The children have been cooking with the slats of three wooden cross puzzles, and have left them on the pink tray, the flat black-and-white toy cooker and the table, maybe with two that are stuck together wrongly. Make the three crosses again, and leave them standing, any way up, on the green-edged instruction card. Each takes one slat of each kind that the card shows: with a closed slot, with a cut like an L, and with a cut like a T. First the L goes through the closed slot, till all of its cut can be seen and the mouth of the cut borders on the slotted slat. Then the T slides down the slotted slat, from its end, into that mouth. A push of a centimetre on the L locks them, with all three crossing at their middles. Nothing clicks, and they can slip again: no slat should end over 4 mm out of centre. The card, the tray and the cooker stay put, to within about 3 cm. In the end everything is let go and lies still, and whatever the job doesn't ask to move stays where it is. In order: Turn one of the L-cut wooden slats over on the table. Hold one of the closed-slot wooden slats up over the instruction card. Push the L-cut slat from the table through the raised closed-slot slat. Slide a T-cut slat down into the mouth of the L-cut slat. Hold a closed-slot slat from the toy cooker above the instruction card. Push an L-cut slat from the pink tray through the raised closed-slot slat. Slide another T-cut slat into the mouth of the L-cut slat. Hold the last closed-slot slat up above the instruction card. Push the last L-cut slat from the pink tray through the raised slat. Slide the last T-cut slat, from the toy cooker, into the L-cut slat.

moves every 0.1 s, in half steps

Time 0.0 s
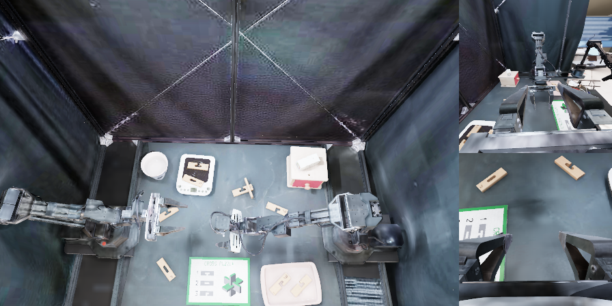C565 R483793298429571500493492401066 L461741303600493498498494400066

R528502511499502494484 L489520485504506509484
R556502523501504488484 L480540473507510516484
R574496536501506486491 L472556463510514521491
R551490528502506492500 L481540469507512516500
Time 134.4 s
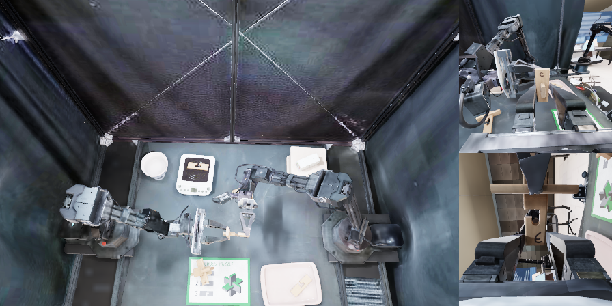C565 R510761290486503401495400497027 L496761294599492490490500400028

L518502502
L522500503
L518502502
L516502502
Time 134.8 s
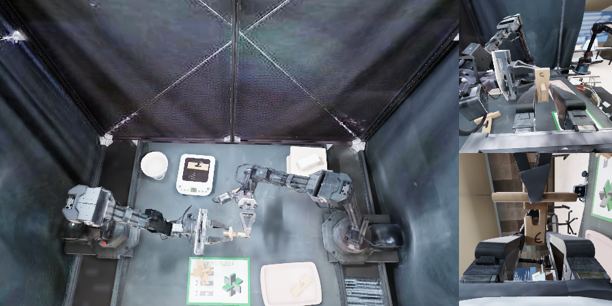C565 R511761290486503401495400497027 L499761294599492490490500400028

L518500502
L520498501
L516498502
L510500502
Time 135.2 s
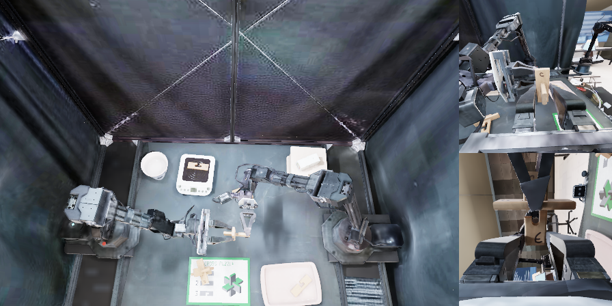C565 R511761290486503401495400497027 L501761294599492491490500400028

L505500503
L505500503
L506500501
L506500501
L504500501
L504500501
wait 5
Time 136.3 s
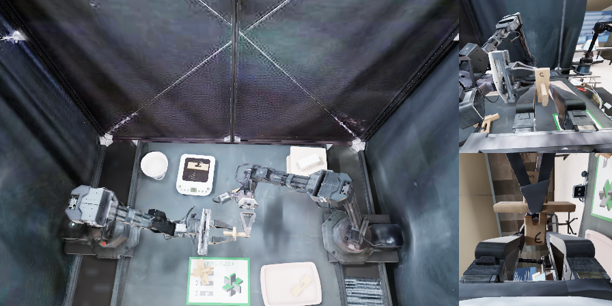C565 R511761290486503401495400497027 L502761294599492491491500400028

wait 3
L500500502500498500514
L500500500500500498512
L500502500500500500510
R499500496 L498504500
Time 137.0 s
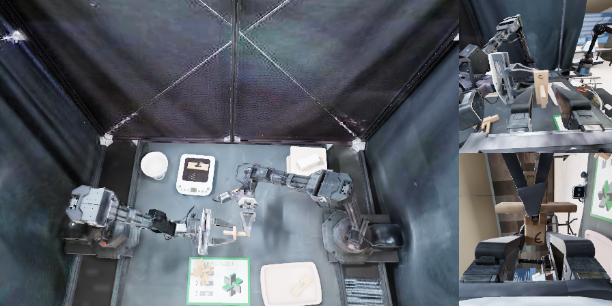C565 R511761291485504401495400497027 L502760294599491491491500400039

R499500496 L498504500
R501500496 L500504502
R501500496 L468506505500498502505
R499500496 L439510506500500502505
R501500496 L421508506
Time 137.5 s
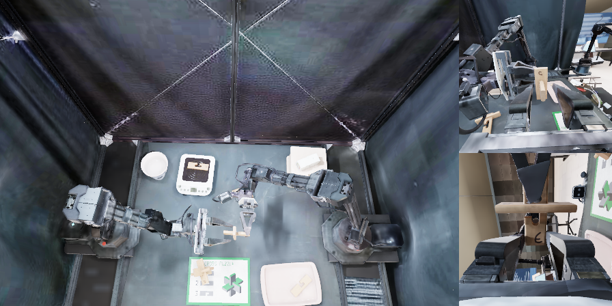C565 R511761291485504401495400497027 L497761294599491491491500400044

R500502492511512498490 L433514515502498517506
R500504484523522497490 L446520522504494534506
R506498481531530499490 L464532539506490545500
R515498481533532498490 L478544552505486548500
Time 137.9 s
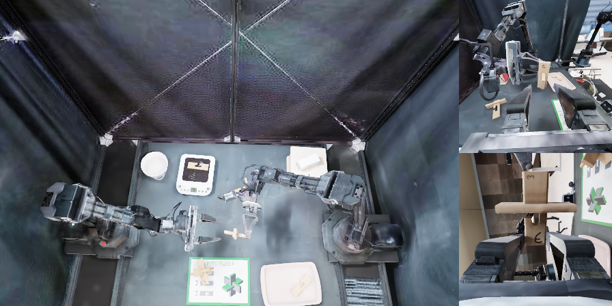C565 R511762289472517405491401485027 L489763298599508493493500400049

R521500480534532494490 L489552565505482548500
R525502481533532491490 L500550570504482546500
R527504482531532489490 L510548572502482544500
R528506478531532489490 L513550575502482544500
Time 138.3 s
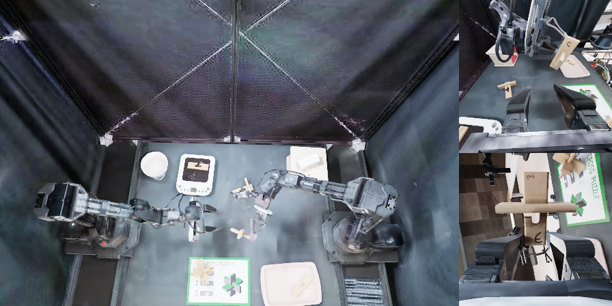C565 R515762287455537419480407469027 L490771309594534504504501400049

R519506482520518492490 L509534549501488529500
R515506481520518492490 L511538550501488531500
R514508483522522487490 L516542555498488534500
R510506484519518490490 L512536546498490528500
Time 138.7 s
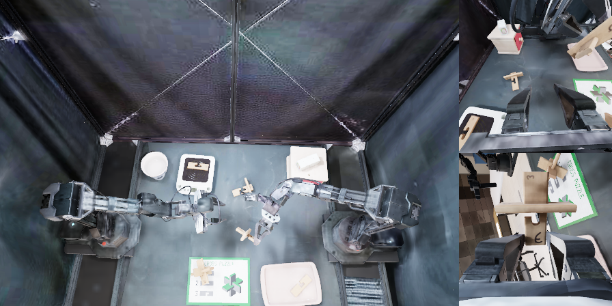C565 R518763285447550431469413461027 L493777318585551510510502401049

R506506483519518490490 L512540552497488530500
R504510482522522485490 L518544555496488534500
R502508484519516488490 L514536546498490528500
R494508480519516488490 L515538551495488530500
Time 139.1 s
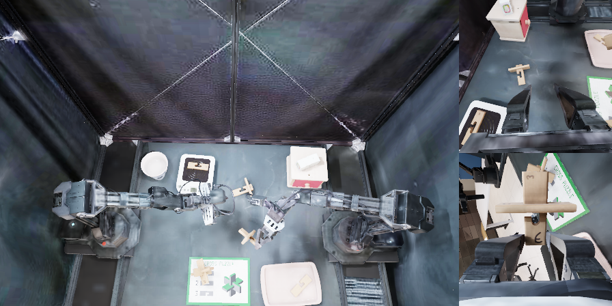C565 R519763283444561444457421456027 L496784326575565514517502401049

R488510483520524484490 L520542556494488534500
R488508483517518488490 L514536546496492528500
R480502481519516488490 L513536548493492529500
R467500484522522485490 L518540554492490533500
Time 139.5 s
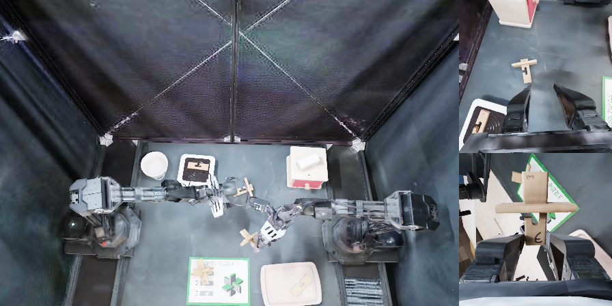C565 R518765281445572458441431458027 L499790334561578515521502402049

R471498485519514490490 L513534542494492527500
R464500479521514488490 L515534542493492529500
R459502484521520482490 L517536543490492533500
R463500483517514488490 L512526536492494527500
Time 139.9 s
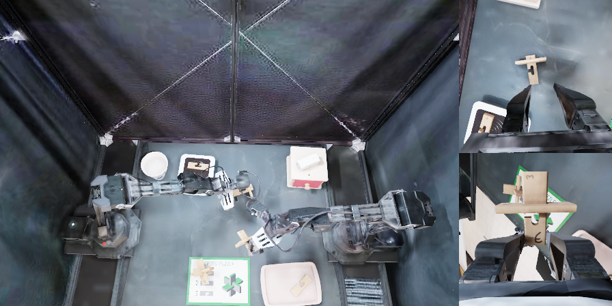C565 R514766278449582472429442460027 L502797341545588514525502403049

R463500481517512488490 L509524533492494527500
R462502485516516485490 L508522528492496527500
R463502481516516485490 L506522526492498527500
R473498483512506493490 L502510517494498517500
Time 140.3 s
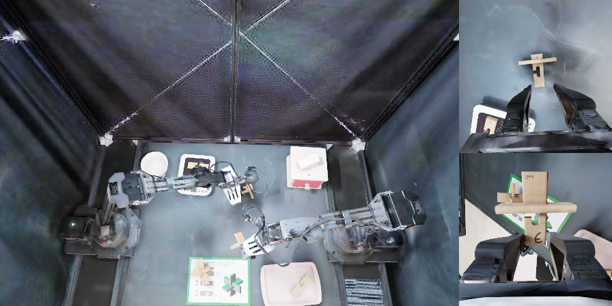C565 R510767276456588484419453465027 L504803346530595510527502404049

R475498486511508490490 L501508515494498517500
R472498487509512488490 L502508509493500521500
R473500483509514488490 L500508508493500521500
R477500482509510490490 L500506508494500519500
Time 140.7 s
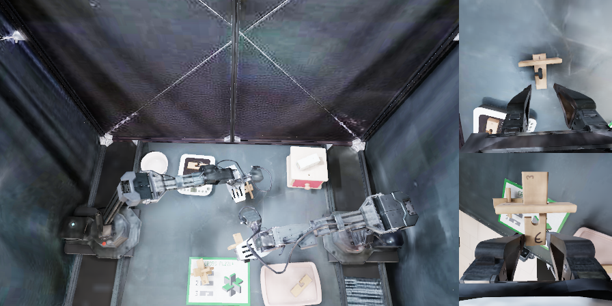C565 R508767275461592490413460470027 L505805347520598507527501404049

R479498483509512488490 L499500506495500511500
R479500483510516484490 L497494505
R480500479510518482490 L497490503
R483498484509510490490 L499488504
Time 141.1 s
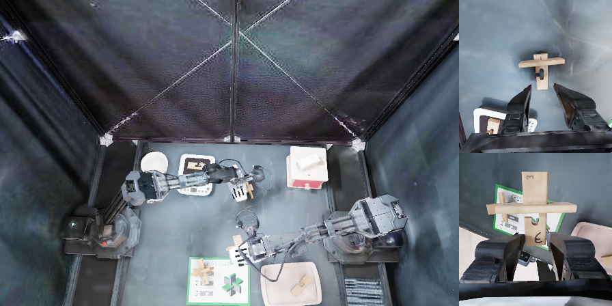C565 R506767273472596498406472478027 L505807347515599505528501404049

R487498487505502497490 L500490502
R488496491 L500490502
R487496493 L498488501
R487496493 L498488501
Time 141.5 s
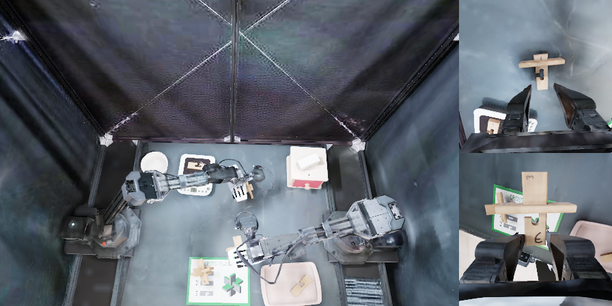C565 R506767272474596499406474479027 L505807347515599505528501404049

R487498493 L498488501
R489498493 L498488501
R489498493 L498488501
R489498493 L500488502
R489498493 L500490502
R489498493 L502490500
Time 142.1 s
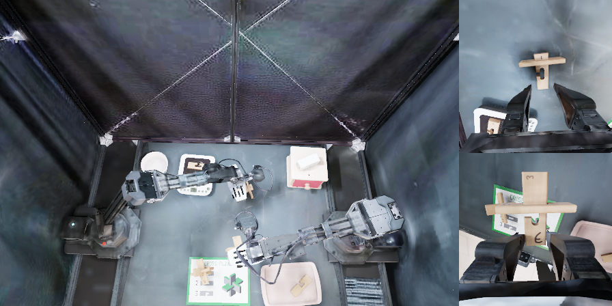C565 R506767272473596500406474479027 L504807348515599505527501404049

R491496496 L502490500
R493496496 L502490500
R497498497 L502490500
L502490500
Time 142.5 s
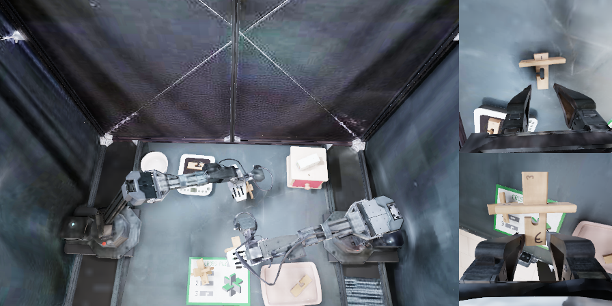C565 R505767272472596500406473478027 L504807348515599505527501404049

L502490500
L502490500
L502490500
L502490500
L502490500
L502490500
L502490500
L502490500
L502492500
L502494500
L500496500
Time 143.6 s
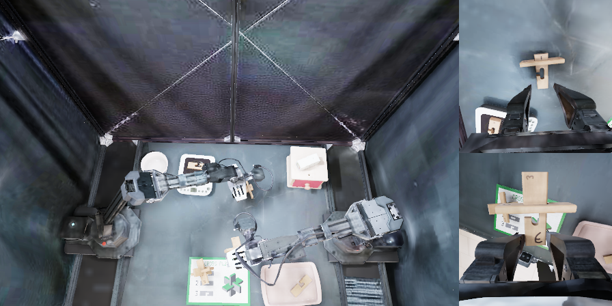C565 R505767272472596500406473478027 L504806348515599505527501404049

hold
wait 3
L495514497500498502500
L491526496498496501500
L487534493497494503500
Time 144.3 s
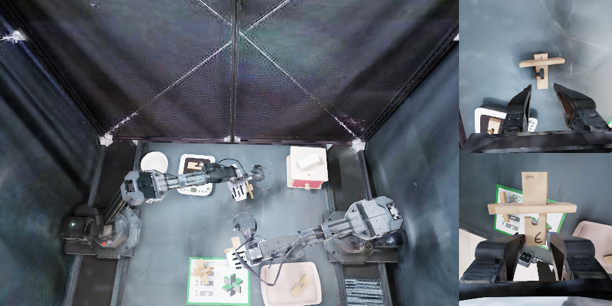C565 R505767272472596500406473478027 L504806348516599505528500404049

L487530495497494503500
L490530498499496504500
L492532498
L495536497
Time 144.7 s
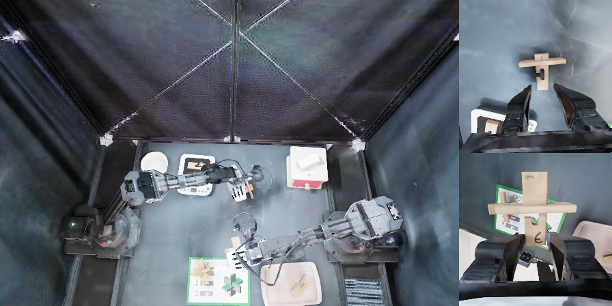C565 R505767272472596500406473478027 L505808348517598505529500404049

L493540496499498506500
L493544496497496505500
L493544496497498505500
L493538496499498506500
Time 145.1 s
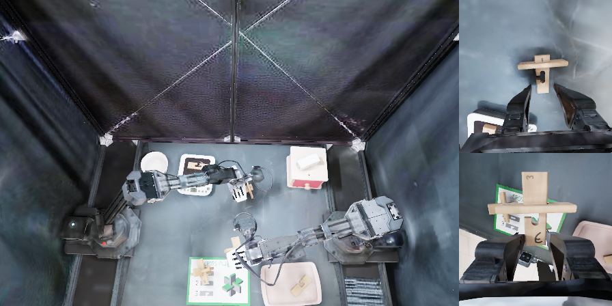C565 R505767272472596500406473478027 L505810348517598505529500404049

L490532498498498508500
L491528496499498506500
L491528496499498506500
L493524496
L491524496499498506500
L491526496499498506500
L491526496497498505500
L493524496497498505500
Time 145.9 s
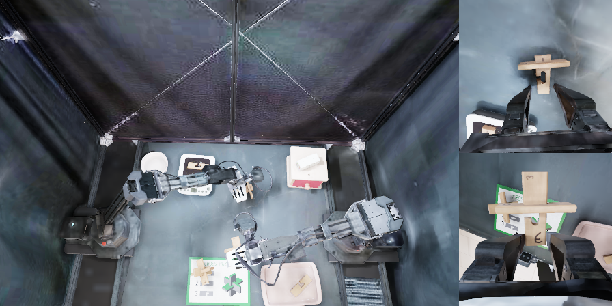C565 R505767272472596500406473478027 L505811348517598505530500405049

L491524496499500506500
L490526498499500506500
L493524496499498506500
L491526496499498506500
L491526496499500506500
L491526496499500506500
L491526496499500506500
L493524496499498506500
L491526496499498506500
L491526496497498505500
L493524496497498505500
L493524496
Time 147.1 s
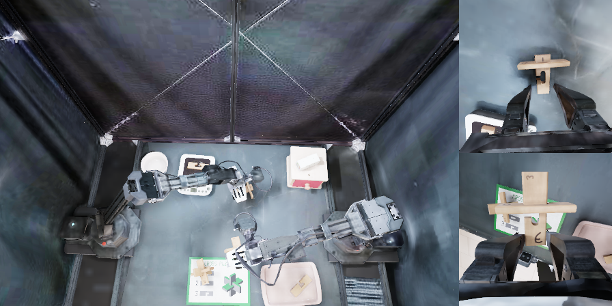C565 R505767272472596500406473478027 L505811348517598505530500405049

L492524498
L492522498
L492522498
L492524498
L491530496499500506488
L491534496499500504488
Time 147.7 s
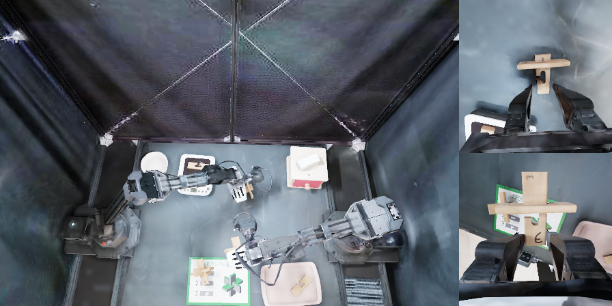C565 R505767272472596500406473478027 L505811348517598505530500405042

L488536497499498506493
L488534497499498506500
L489532493499500506500
L489530495499500506500
